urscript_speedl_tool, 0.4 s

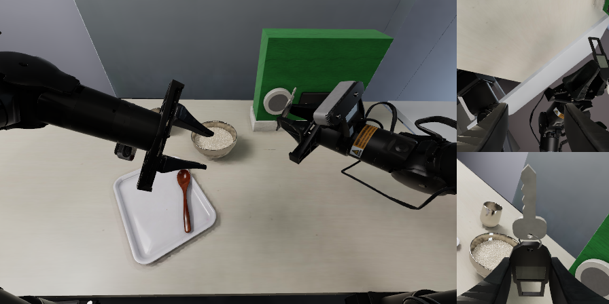R 129 230 333, -66 13 74, 67 -33 66, 31. L -42 224 228, 85 52 12, 24 -59 77, 47. Camera 459, 1 71 70, 100 -2 0

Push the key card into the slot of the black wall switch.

speedl(in_tool([-0.039, 0.125, 0.029, -0.36, -0.20, 0.23]), a=5) # right
rq_move(255) # right
speedl(in_tool([0.002, 0.000, 0.000, -0.01, 0.00, -0.01]), a=5) # left
rq_move(130) # left
